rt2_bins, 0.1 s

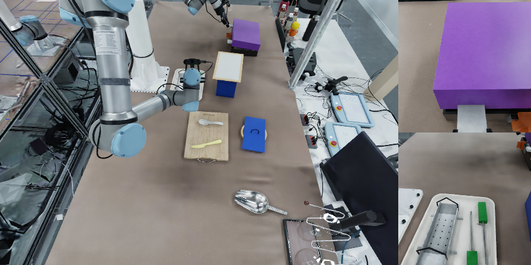R 323 -197 176, -7 70 -71, 100 9 -1, 45. L 547 612 94, 56 -3 -83, -5 -100 0, 35. Camera 419 -1121 994, -3 57 -82, 100 7 1

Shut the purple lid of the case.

0 128 128 128 128 128 128 124 128 128 127 128 129 128 254
